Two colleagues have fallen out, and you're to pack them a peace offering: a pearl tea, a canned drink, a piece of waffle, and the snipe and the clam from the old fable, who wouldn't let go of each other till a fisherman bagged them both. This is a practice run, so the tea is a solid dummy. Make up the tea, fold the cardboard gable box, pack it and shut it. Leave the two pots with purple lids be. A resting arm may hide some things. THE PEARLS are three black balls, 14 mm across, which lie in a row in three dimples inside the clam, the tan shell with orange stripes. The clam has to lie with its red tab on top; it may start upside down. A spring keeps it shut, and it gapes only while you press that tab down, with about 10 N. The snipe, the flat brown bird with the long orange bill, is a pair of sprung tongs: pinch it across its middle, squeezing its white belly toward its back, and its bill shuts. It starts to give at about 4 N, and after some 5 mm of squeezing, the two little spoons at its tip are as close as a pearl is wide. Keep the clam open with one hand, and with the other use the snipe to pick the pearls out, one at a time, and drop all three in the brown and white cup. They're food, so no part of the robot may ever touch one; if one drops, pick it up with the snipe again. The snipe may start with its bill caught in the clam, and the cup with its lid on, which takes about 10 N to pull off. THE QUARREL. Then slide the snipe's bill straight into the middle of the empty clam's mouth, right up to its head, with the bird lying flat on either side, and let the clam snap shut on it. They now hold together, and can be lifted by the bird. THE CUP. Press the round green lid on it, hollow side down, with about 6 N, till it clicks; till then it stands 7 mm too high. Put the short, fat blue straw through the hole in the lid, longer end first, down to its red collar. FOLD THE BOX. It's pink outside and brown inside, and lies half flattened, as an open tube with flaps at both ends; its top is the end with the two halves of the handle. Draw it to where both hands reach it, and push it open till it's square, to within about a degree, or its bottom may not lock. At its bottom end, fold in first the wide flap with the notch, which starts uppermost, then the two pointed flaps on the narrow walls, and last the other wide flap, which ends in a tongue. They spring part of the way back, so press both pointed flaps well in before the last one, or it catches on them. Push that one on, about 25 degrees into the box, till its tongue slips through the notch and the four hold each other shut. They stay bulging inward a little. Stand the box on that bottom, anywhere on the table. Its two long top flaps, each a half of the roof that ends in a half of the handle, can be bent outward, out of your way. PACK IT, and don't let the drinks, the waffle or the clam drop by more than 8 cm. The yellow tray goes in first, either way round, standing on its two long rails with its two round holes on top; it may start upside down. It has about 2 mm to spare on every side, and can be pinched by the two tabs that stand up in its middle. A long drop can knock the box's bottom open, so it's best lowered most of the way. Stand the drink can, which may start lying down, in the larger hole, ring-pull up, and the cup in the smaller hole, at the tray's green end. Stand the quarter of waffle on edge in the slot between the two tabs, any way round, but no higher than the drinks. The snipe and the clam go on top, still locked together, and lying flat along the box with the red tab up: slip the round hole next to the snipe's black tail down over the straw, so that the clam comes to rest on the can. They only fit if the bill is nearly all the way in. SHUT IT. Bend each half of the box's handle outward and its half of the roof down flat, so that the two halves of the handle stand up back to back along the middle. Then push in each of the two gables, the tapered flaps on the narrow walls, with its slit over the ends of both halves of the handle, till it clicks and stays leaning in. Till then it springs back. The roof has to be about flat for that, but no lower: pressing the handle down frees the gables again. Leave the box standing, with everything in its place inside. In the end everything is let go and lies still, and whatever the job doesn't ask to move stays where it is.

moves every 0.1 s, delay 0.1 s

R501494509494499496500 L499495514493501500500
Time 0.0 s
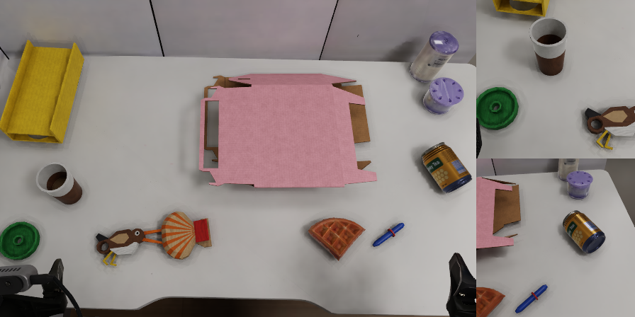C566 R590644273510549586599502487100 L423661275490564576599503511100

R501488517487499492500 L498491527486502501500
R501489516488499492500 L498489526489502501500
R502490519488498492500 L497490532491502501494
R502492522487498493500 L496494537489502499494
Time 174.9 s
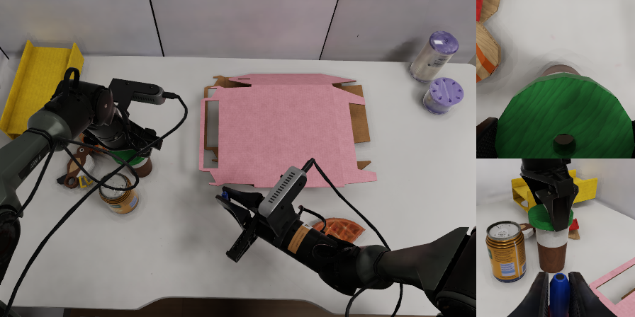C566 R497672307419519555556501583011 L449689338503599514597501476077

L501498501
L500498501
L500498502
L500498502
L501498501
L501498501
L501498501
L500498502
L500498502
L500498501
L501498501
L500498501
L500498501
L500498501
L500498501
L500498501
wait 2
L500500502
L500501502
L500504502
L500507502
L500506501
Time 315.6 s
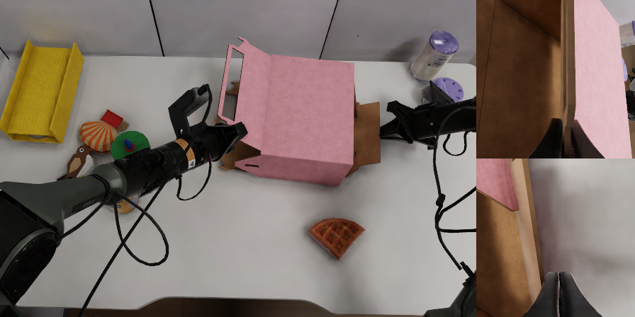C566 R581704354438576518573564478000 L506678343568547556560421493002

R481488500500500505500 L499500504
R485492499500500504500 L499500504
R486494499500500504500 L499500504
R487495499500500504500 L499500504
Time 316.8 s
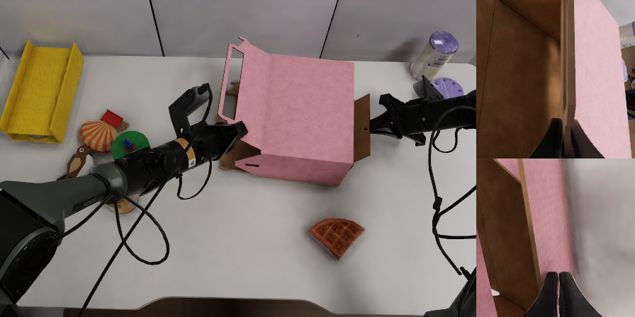C566 R573698354432571520567571478000 L506678343568547556560421494002

R496498500 L499500503
R497498500 L499500503
R497498500 L499500504
R497498500 L499500504
R497498500 L499500504
R497498500 L499500503
R497498500 L499500503
R498498500 L499500503
R498499500 L499500503
L499500504
L499500504
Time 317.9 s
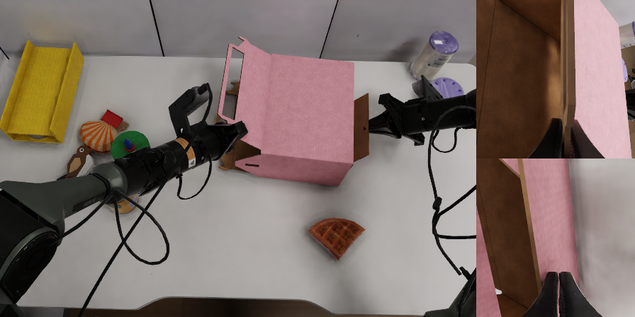C566 R572698354431570519567571479000 L506678343568547556560421494002

L499500504
L499500503
R487497501501500503500 L499500503
R475495502502500507500 L499500504
R466497503503501511500 L499500504
R464500504504501514500 L499500503
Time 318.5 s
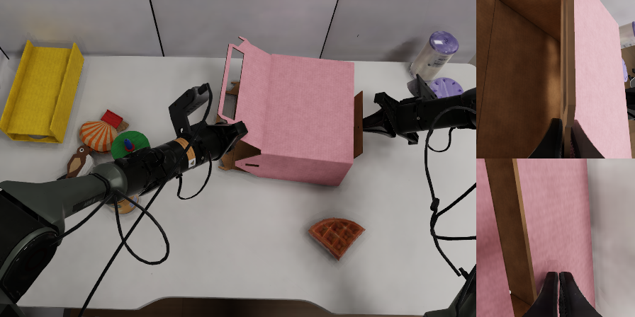C566 R568697355428567520564575480000 L506678343568547556560421494002

R470505504503501513500 L499500503
R475510504503501512500 L499500503
R478512502502501510500 L499500503
R477513500501500509500 L500500502
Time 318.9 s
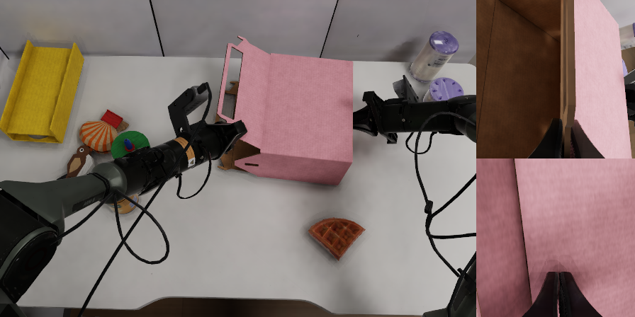C566 R559696357420555525553584484000 L506678344568547557560421494002

R484512499500500506500 L500500502
R491509498499500503500 L500500502
R496508498 L500500502
R497507497 L500500502
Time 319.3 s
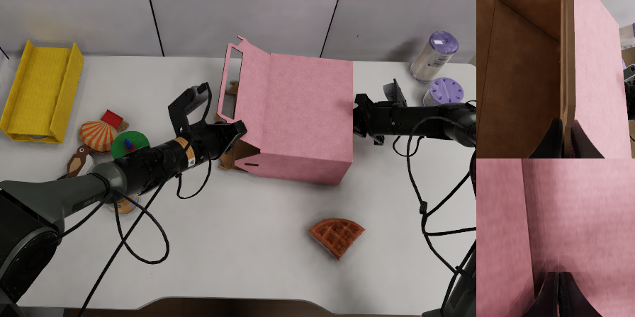C566 R555698357417549526547587486000 L506678344568547557560421494002

R509505496497500499500 L500500502
R521503495497500497500 L500500502
R520503495497500498500 L500500502
R525501496497500496500 L500500502
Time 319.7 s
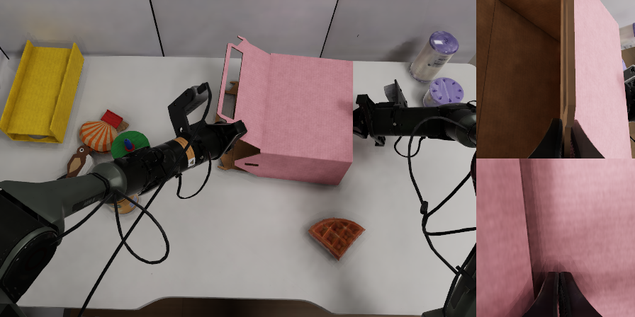C566 R556698356417550525547587485000 L506678344568547557560421494002

R527500498498500495500 L500500502
R528499499498501495500 L500500502
R522500499499501496500 L500500502
R519500499499501496500 L500500502
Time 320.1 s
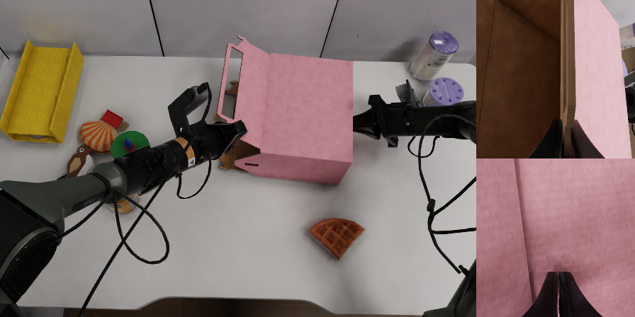C566 R562697355418552523550585484000 L506678344568547557560421494002

R519500500499501496500 L500500502
R519500500499501496500 L500500502
R519500501500501497500 L500500502
R518501501500501497500 L500500502
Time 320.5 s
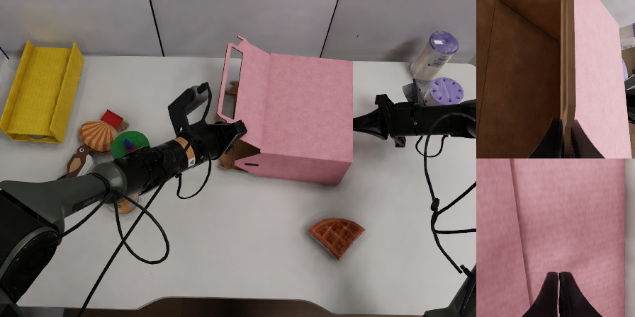C566 R565696355419554522551584483000 L506678344568547557560421494002

R518501500500501497500 L500500502
R518501500499502496500 L500500502
R516502500499502496500 L500500502
R513502501499502497500 L500500502
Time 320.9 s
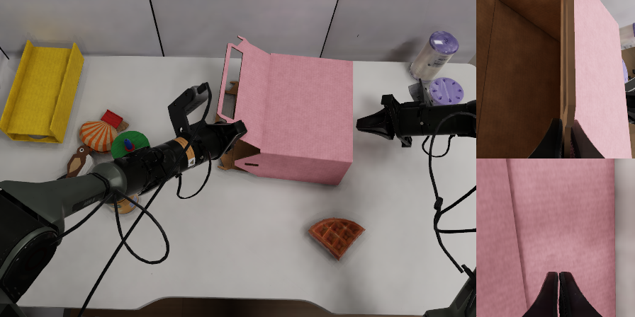C566 R568695354419555522552584483000 L506678344568547557560421494002

R510502502 L500500502
R509502502 L500500502
R509503502 L500500502
R509503502 L500500502
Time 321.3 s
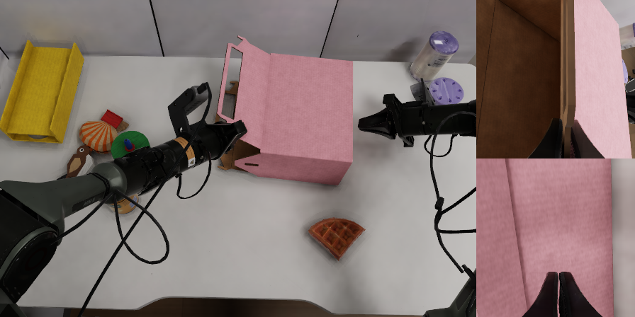C566 R568695354419555522552583483000 L506678344568547557560421494002

R509503501 L500500502
R509503501 L500500502
R509503501 L500500502
R509503501 L500500502
R509503501 L500500502
R508503502 L500500502
R506502502 L500500502
R503502502 L500500502
R502502501 L500500502
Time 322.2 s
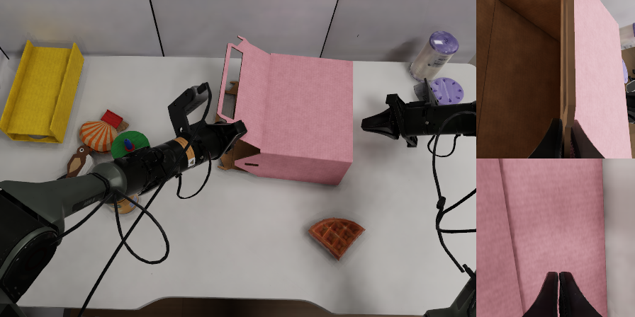C566 R570695354420556522553583482000 L506678344568547557560421494002

R502502501 L500500502
R502502501 L500500502
R502502501 L500500502
R502502501 L500500502
R502502501 L500500502
R502502501 L500500502
R501502501 L500500502
R501502501 L500500502
L500500502
L500500502
R499491497506497496500 L503492502501500507499
R497481494512494492500 L506484501503501515499
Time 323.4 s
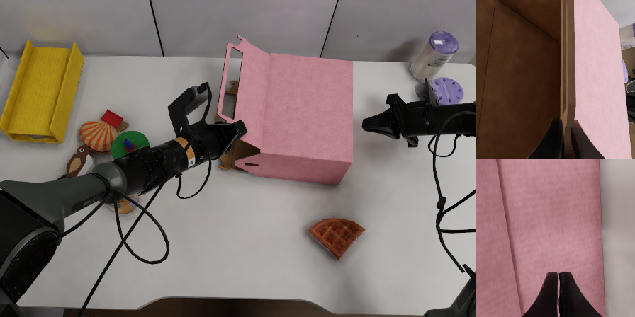C566 R571695354421557523554582483000 L506678344567547557561421494002

R496478492514492491500 L506484501503500518499
R495481492512493492500 L505486501503500516499
R494486491510493494500 L504487501503499513499
R493488491508493494500 L503487501504499512499
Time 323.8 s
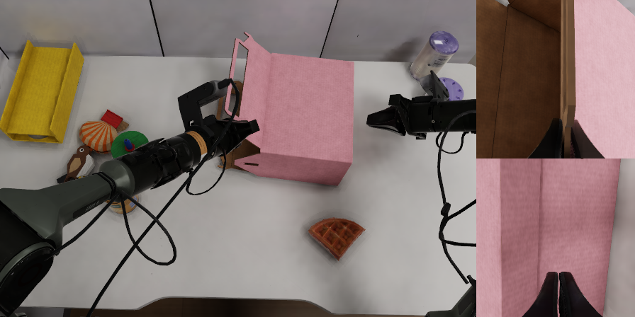C566 R571689353425560526562579497000 L507676344558558557575434491002

R493484488511492492500 L504484502504502516499
R492479486514491490500 L504481504504504519499
R492476484517489489500 L500475509505508519499
R491476483517488488500 L497469513505512517499
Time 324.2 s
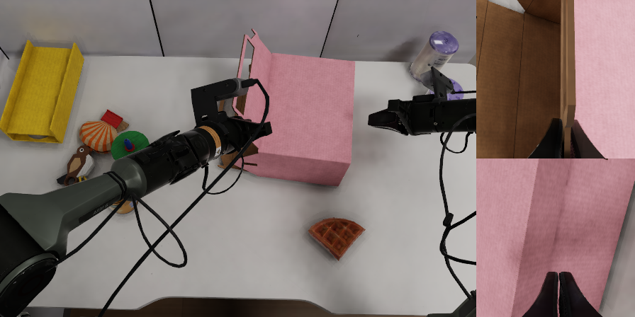C566 R570683350428563528568572512000 L508674344545568557587453487002

R492477482517488488500 L497464516505515511499
R492479481517489488500 L495460519505515507499
R492480481517489487500 L494457520507516504499
R492481480517489487500 L494455519508517503499
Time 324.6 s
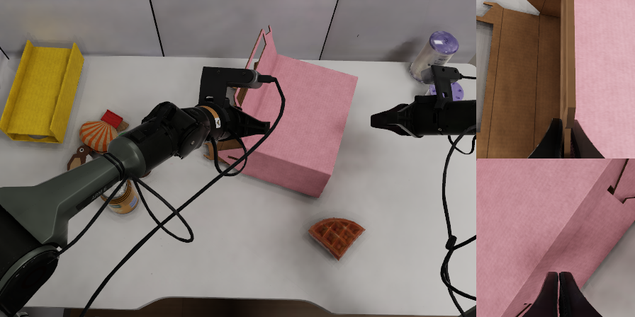C566 R568675345433567533574558533000 L504672346539578549591474467002

R493482480517488487500 L495454518510518502499
R494483479516488487500 L496453517512518501499
R494484479516489487500 L496451516514518500499
R494485478516489487500 L496449517516518500499
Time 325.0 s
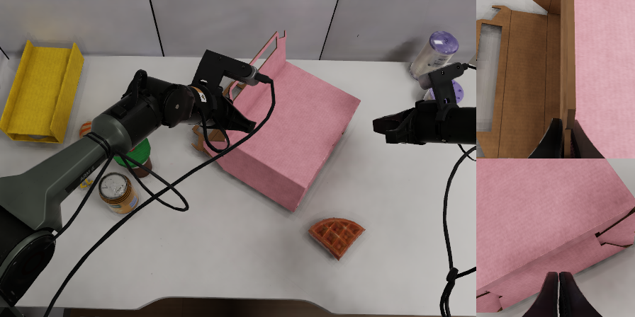C566 R567668339439570538576539552000 L500669347541583538582485445002

R494487478516489487500 L496448516517518499499
R495488478516489486500 L495447515518517498499
R495489478516489486500 L494447513518517497499
R496490478516489486500 L493446511519516497499
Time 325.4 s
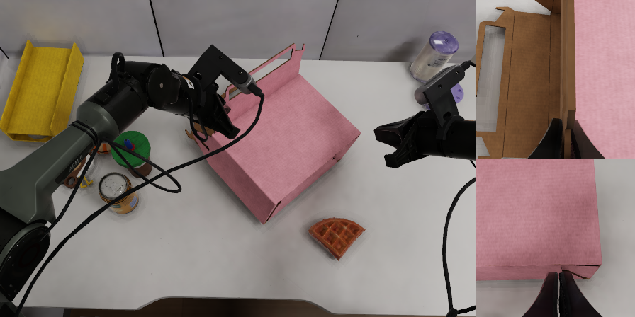C566 R566662332444571543573518566000 L496667346544584531564494424002

R497494485511492491500 L492444508520517496499
R498499492505496495500 L491443505521517496499
R498501497 L489443502520517494499
R498502499 L486446499519517494499
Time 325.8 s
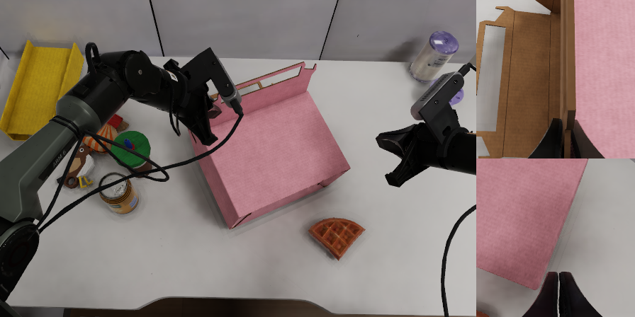C566 R565660328447571547569503573000 L493664344548584525544501410002

R498502499 L484450495519516494499
R498502499 L482453491520516494499
R498502499 L483456490521513494499
R498502499 L486458491521510494499
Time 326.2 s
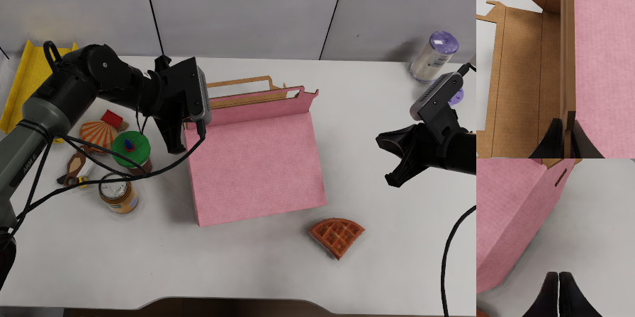C566 R565660328448571547569502573000 L486658338556581519516511402002

R498502499 L488461495520506494499
R499502499 L493463502517501494499
L495466504516498495499
L496468504515497495499
